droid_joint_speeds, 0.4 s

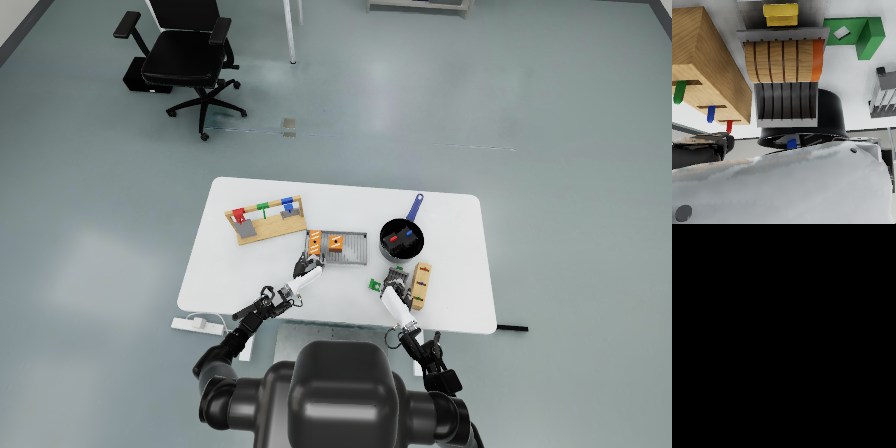R joints -18 -16 77 115 130 -12 13, 370 -202 64, 70 -23 -67, 32 95 0, 76, tips -51 89 195, -52 194 180, -63 128 153, -84 130 144, -104 131 134. L joints -13 12 -53 -73 -108 20 20, 471 106 37, 91 2 -41, 2 -100 0, 62, tips 39 111 194, 40 194 190, 56 130 159, 76 134 150, 96 137 141. Camera 67 10 1147, 43 2 -90, 7 -100 2

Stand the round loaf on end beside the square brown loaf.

[-0.06, -0.02, 0.00, 0.02, -0.02, -0.10, -0.04, 0.18, 0.000, 0.000, 0.000, 0.000, 0.000, 0.000, 0.000, 0.000, 0.000, 0.000, 0.000, 0.000, 0.000, 0.000, 0.000, 0.00, 0.00, 0.00, 0.00, 0.00, 0.00, 0.00, 0.30, 0.000, 0.000, 0.000, 0.000, 0.000, 0.000, 0.000, 0.000, 0.000, 0.000, 0.000, 0.000, 0.000, 0.000, 0.000]
